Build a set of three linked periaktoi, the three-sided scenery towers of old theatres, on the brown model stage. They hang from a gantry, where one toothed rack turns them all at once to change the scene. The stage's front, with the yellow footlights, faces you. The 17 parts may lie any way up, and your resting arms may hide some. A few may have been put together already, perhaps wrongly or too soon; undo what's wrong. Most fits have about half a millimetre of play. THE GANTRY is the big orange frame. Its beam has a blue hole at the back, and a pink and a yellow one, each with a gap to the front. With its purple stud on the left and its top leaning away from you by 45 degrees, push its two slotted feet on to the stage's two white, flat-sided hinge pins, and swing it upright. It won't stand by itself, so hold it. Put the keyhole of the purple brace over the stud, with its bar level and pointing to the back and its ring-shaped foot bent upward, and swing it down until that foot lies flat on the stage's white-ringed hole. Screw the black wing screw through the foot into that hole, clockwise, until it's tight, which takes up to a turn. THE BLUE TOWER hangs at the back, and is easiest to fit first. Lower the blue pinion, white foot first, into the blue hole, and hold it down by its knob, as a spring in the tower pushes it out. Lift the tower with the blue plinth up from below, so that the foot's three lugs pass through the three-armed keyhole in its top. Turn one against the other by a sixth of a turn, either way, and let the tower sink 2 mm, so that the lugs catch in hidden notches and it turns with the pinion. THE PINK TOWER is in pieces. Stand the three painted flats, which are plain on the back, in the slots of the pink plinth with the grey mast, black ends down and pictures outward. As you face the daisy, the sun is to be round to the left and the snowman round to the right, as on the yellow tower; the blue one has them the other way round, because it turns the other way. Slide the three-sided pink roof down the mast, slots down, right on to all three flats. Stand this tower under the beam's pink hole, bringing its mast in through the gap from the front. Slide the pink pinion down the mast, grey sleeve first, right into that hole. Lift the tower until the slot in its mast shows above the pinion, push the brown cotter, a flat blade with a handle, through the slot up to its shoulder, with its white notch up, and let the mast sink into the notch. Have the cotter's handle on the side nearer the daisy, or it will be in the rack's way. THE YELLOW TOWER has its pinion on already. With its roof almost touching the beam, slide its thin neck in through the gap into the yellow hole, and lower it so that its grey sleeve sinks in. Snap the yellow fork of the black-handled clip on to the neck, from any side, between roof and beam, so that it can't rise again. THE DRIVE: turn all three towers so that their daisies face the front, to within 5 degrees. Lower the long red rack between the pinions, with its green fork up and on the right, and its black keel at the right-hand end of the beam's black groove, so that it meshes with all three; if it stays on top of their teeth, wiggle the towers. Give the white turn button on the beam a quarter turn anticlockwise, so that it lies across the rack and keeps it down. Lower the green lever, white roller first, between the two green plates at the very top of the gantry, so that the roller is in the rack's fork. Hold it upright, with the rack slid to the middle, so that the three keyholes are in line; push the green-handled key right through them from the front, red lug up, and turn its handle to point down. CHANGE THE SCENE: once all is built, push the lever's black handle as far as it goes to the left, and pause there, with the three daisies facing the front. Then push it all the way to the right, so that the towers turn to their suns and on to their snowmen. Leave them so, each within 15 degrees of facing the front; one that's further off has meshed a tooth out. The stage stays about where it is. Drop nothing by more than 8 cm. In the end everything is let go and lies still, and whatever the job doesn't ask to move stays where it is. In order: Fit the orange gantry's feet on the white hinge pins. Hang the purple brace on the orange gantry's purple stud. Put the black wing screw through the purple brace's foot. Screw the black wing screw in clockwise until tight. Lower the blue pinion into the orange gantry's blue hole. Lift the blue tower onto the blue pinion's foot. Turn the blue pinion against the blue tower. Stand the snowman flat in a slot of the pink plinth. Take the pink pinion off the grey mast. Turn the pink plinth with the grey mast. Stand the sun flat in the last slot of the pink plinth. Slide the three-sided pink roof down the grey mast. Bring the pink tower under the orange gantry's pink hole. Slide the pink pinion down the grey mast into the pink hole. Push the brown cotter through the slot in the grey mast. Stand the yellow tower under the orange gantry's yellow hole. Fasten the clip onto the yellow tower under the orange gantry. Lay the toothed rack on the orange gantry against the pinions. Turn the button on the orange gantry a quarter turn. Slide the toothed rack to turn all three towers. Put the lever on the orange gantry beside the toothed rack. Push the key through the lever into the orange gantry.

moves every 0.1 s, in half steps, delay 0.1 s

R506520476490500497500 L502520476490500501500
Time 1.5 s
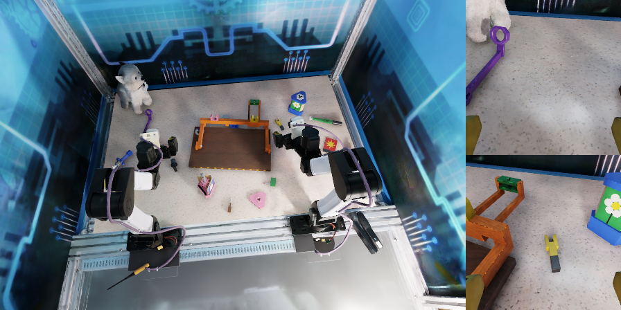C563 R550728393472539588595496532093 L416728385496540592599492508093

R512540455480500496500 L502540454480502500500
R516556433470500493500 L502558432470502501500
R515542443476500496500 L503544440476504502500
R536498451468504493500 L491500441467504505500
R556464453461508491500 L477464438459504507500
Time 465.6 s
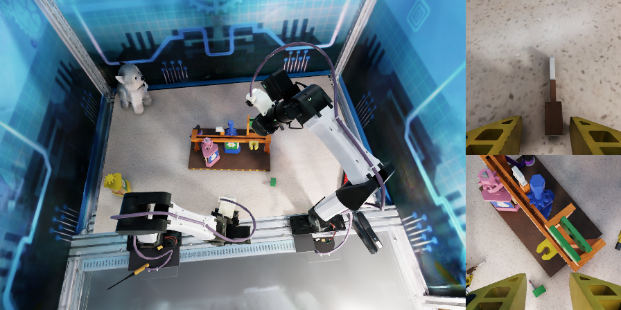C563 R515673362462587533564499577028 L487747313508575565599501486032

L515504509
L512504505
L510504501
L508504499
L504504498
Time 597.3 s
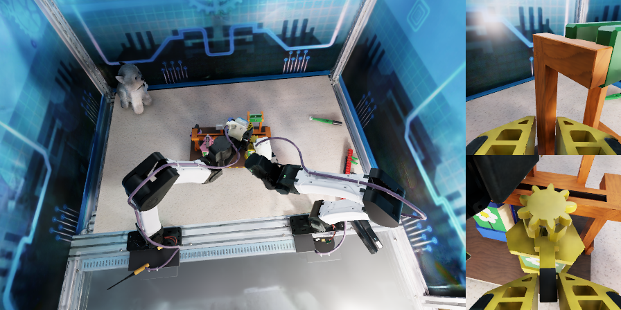C563 R516715358483556581597497523011 L508696384551502586586499449012

R496498504
R496498502
R496498502
R496498502
R496498504
R496498504
R496498502
R496498502
R496498504500496504490
R496498504
R496498502
R496498502498496504490
R494496505500496502490
R491494507500498502490 L500500498500498498490
R491494511 L502502496
R489494513 L503504494
R489496517 L504508494500500500490
R488496519 L505510492
R488498523 L504510494
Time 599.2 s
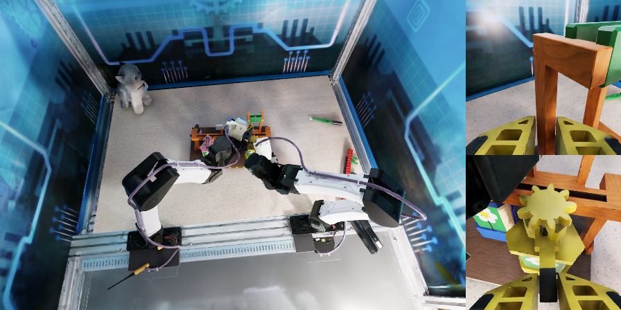C563 R516715358483556581597497523011 L508696384550502586586499450012

R488498525500500500490 L504510494
R488498523 L503510494
R490498519 L503510492
R491498517 L505510490
R493498515 L505510488
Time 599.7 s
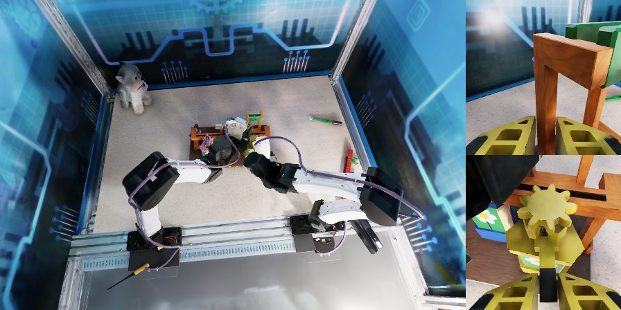C563 R516715359483556581597497522011 L507696385549502587587499451012

R493498515 L505510488
R493498515 L505510490
R493498515 L505510490
R493498515 L505510490
R493496515 L505510490
R493496515 L505510490
R493496515 L505508490
R493496515 L505508490
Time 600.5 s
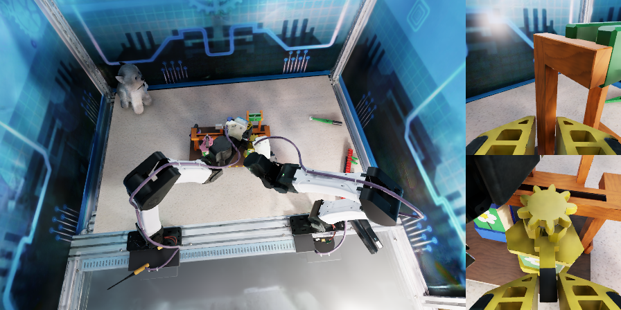C563 R516715359483556581597497522011 L507696384548501588588499452012

R493496515 L505508490
R493496515 L505508492
R493496515 L505508492
R493496515 L505508490
R493496515 L505508490
R493496515 L505508492
R493496515 L505508492
R493496515 L505508490
R493496515 L505510492
R493496515 L505508492
R493496515 L505510490
R493496515 L505508492
R493496515 L505508492
R493496515 L505508492
R493496515 L505508490
R493496515 L505508492
R493496515 L505510490
R493496515 L505508490
R490496519 L501510488
R490496521 L499510484
R490496523 L498510480
R490496525 L494512477
R490496525 L496512478
R492496525 L498512478496504502490
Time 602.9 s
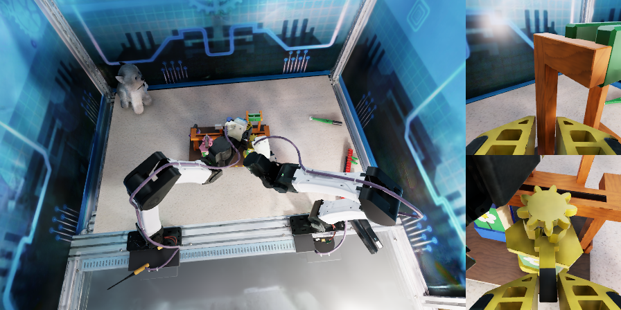C563 R515715359483556581597496523011 L507696384547500588588499453012

R494498524 L500512478496506502490
R496498524 L502512478494506501490
R496498522 L504512478494508501490
R496498522 L504512478494508503490
R496496522 L504512478494508501490
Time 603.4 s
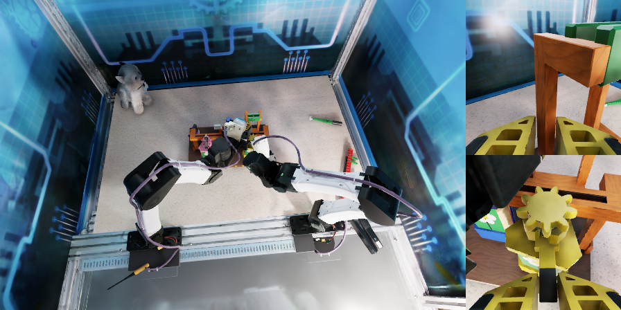C563 R515715360482556581597496524011 L506696384547499589589499453012

R498498522 L504512478494508503490
R496496522 L504512478494508503490
R498498522 L504512478494508503490
R498496522 L504512478494508501490
R496496522 L504512476494508501490
R498496522 L504512476494508501490
R498496522 L504512478494508503490
R496496522 L504512478494508503490
R498496522 L504512478494508503490
R498498522 L504512476494508501490
R498496522 L504512476494508501490
R498496522 L504512478494508503490
R498498522 L504512478494508503490
R498496522 L504512476494508503490
R498496522 L504512476494508503490
R498496522 L504512478494508503490
R496494524 L504512476494508501490
R496492526 L504512476494508501490
R496490526 L502512474494508501490
R496488528 L502512474494508503490
R496488528 L504512472494508503490
R498490526 L504512472494508503490
R498490524 L504512474494508503490
R498490524 L504512472494508503490
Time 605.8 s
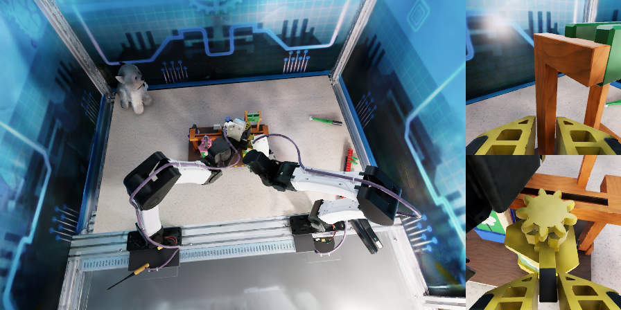C563 R514715360482557580597497524011 L506696384546499589589499454012

R498490524 L504512474494508503490
R498490522 L504512474494508503490
R498490522 L504512472494508503490
R498490522 L504512472494508503490
R498490522 L504512474494508503490
R498490524 L504512474494508503490
R498490524 L504512472494508503490
R498490522 L504512474494508503490
R498490522 L504512474494508503490
R498490522 L504512474494508503490
R498490522 L504512472494508503490
R498490522 L504512472494508503490
R498490522 L504512474494508503490
R498490522 L504512474494508503490
R498490522 L504512472494508503490
R498490522 L504512474494508503490
R498490522 L504512474494508503490
R498490522 L504512474494508503490
R498490522 L506512472494508503490
R498490524502502504490 L504512472494508503490
R498490526503502506490 L504512472494508503490
R498490526505502508490 L504512474494508503490
R498490528507502511490 L502512474494508503490
R498490526507502509490 L504512472494508503490
R498490522507504509490 L504512474494508503490
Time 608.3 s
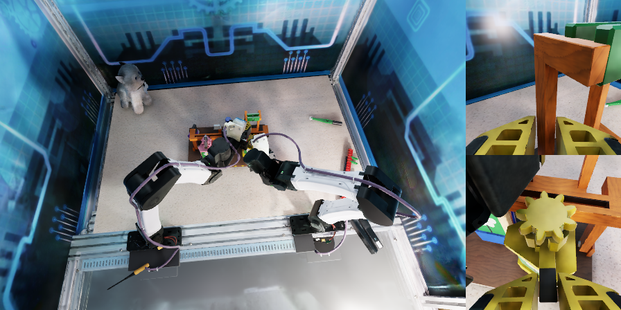C563 R514715361481556580597498525011 L506696384546499589589499454012

R498490522507504507490 L504512474494510503490
R500490522507504507490 L504512474494510503490
R500490522507504507490 L504512474494510503490
R500490522507504507490 L504512472494510503490
R500490522505504506490 L504512472494510503490
R500490522505504506490 L504512474494510503490
R500490522507504507490 L504510474494510503490
R500490522507504507490 L504512474494510503490
R500490522507504507490 L504512472494510503490
R500490522505504506490 L504512472494510503490
R500490522505504506490 L504512474494510503490
R500490522505504506490 L504512474494510503490
R500490522505504506490 L504512474494510503490
R500490522505504506490 L504512474494510503490
R500490522505504506490 L504512472494510503490
R500490522505504506490 L504512474494510503490
R500490522505504506490 L504512474494510503490
R500490522505504506490 L504510474494510503490
R500490522505504506490 L504512474494510503490
R500490522505504506490 L504512472494510503490
R500488522505504506490 L504512472494510503490
R500490518505504506490 L504510478494510503490
R499492516505504506490 L504508482494510503490
R499492512505504506490 L503508484494510503490
R499492510505504506490 L503506488494510503490
R499494506505504506490 L503504492494510503490
R500494504505504506490 L502502496494510503490
R500496500505504506490 L502502500494510503490
R500496498505504506490 L502500504494510503490
R500496498505504506490 L502500502494510503490
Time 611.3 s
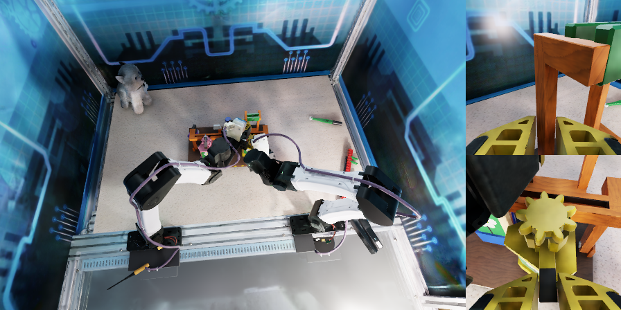C563 R514715361481556581597498525011 L505696384546499589589499454012

R504496500505504506490 L502500502494510503490
R504496500506504504490 L502500502494510503490
R504496500504504504490 L502500502494510503490
R504496500504504504490 L502500502494510503490
R504496500502504504490 L502500502494510503490
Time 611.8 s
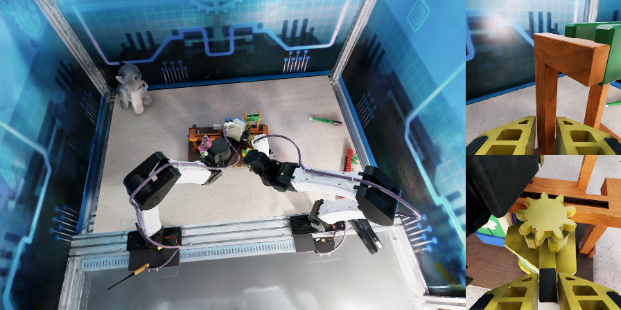C563 R514715361481555582597499524011 L505696384546499589589499454012

R504496500 L502500502494510503490
R504498500 L502500502494510503490
R504498500 L502500502494510503490
R504496500 L502500502494510503490
L502500502494510503490
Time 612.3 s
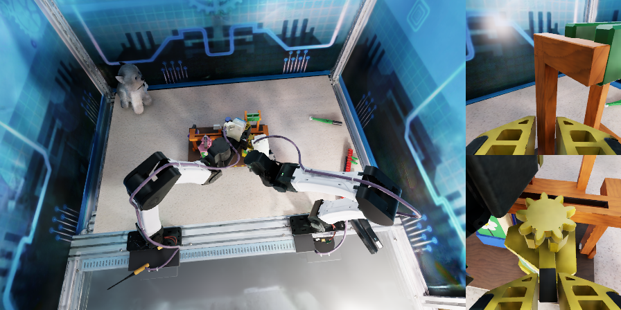C563 R514715361480554582597499524011 L505696384546499589589499454012

L504500500494510503490
L506500499494510503490
L506500499496508502490
L506500499
L504500498
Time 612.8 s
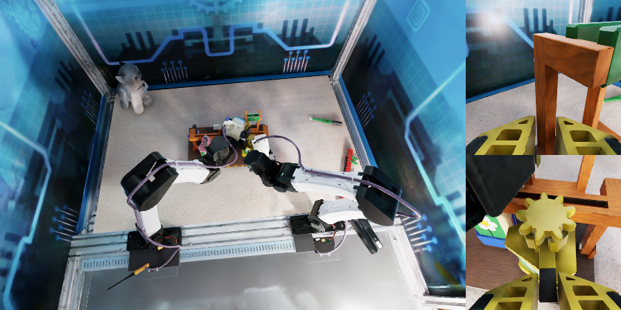C563 R514715361480554582597500523011 L506696384550501587587499450012

hold
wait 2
R496500496500494502490
R491500493498488502490
R491500493498484502490
R490500495498482500490 L500500504
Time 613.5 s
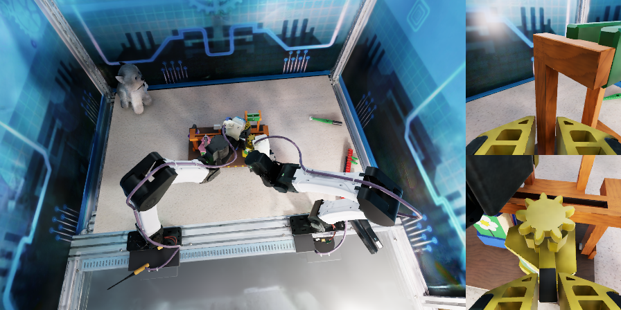C563 R514715361480553582597500524011 L506696384551502586586499449012

R490500497498480500490 L498500504
R488500497498480500490 L498500504
R488502497500480500490 L500500504
R488502497500478500490 L498500504
R488500497498478500490 L498500504
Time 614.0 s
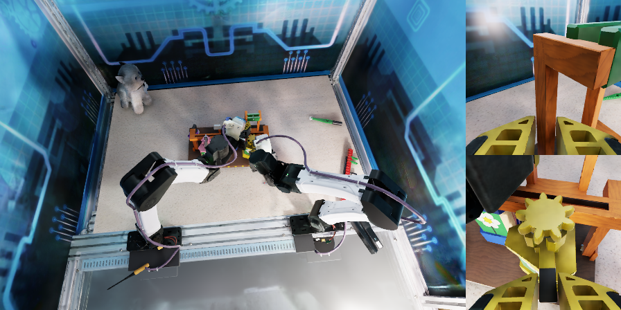C563 R515715361475553581596501529011 L506696384551502586586499449012

R488500497498478500490 L498500504
R488502497498478498490
R488502497500478498490
R488502497500478498490 L500498504
R488502497498478500490
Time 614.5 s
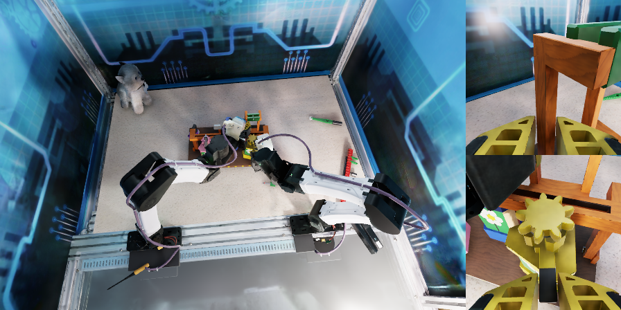C563 R515715361470553579593501536011 L506696384551502586586499449012

R488502495498478500490 L498500504
R488502495498476500490
R488502495500476498490
R488502495500476498490
R488502495500476498490
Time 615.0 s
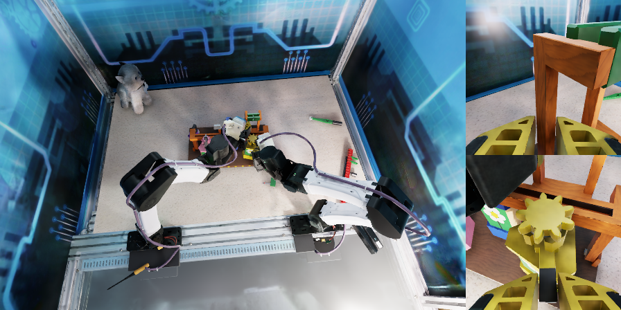C563 R516715361465553577591501541011 L506696384551502586586499449012

R488502495498476500490
R488502495498476500490
R488502495500476500490
R488502495500476500490
R488502495500476500490
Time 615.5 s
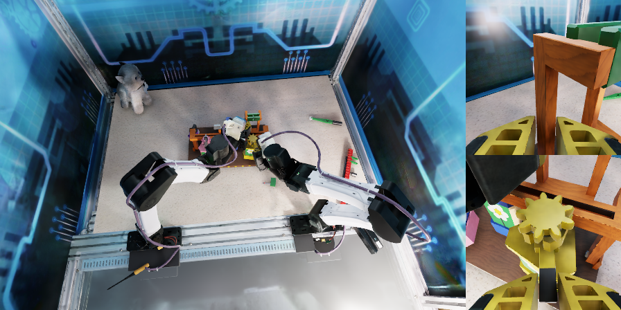C563 R517715361460554574588501547011 L506696384551502586586499449012

R486502495500476500490
R486502497500476500490
R486502497500476500490
R486502495500476500490
R486502495500476500490
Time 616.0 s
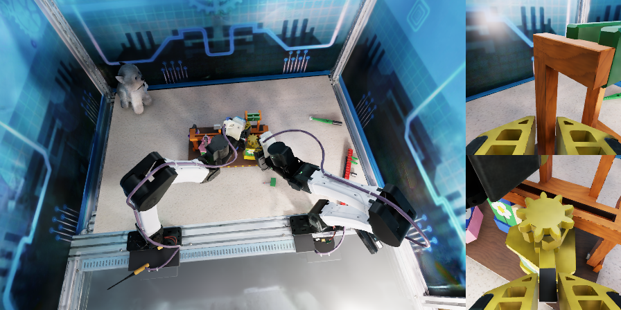C563 R517715362455554572585501553011 L506696384551502586586499449012

R488502495500474500490
R490502497500476500490
R492502499500478500490
R494502501502482500490
R496502504502484500490
